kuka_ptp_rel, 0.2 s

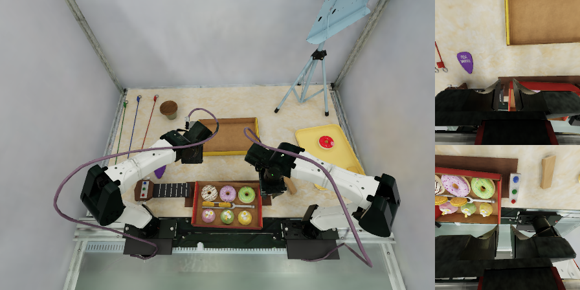R joints 55 72 61 -77 5 54, 97 -145 145, 7 0 -100, 2 -100 1, 26. L joints -42 82 64 -51 -20 -37, 249 136 129, 46 2 -89, -2 -100 -3, 28. Camera -162 0 960, 50 4 -87, 1 -100 -4

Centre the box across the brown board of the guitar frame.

R: PTP_REL {A1 3.55, A2 0.35, A3 -1.51, A4 1.94, A5 0.91, A6 3.63}
R: GRIP(26.9)
L: PTP_REL {A1 -1.87, A2 -0.83, A3 0.42, A4 -4.78, A5 2.24, A6 -2.30}
L: GRIP(28.4)
